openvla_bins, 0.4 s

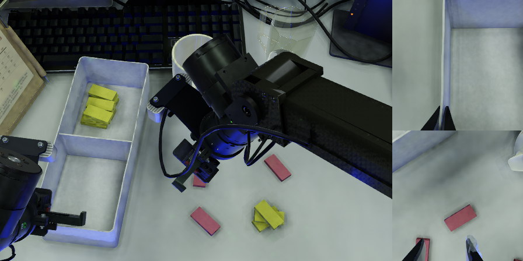R 5 33 696, -31 30 90, 61 -66 43, 34. L -224 101 687, 4 -6 100, 99 13 -3, 2. Camera 711, 4 -51 -86

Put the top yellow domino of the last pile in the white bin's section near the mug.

157 148 125 122 139 137 100 128 128 128 128 128 128 1
